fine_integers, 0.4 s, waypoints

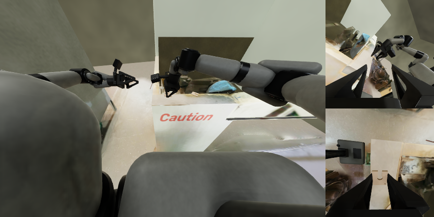R 489 26 63, 8 23 -97, 99 10 10, 34. L 510 204 134, 1 -100 1, -71 0 70, 62. Base. Camera 63 59 388, 69 -1 -73, 0 -100 1
48906,2647,6306,-20212,-22534,-3357,3436,50991,20444,13378,14726,-6055,6338,6245,0,0,0

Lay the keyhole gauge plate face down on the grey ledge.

48740,2993,5400,-21285,-22504,-1506,2707,50983,20332,13472,14750,-6090,6324,6294,0,0,0
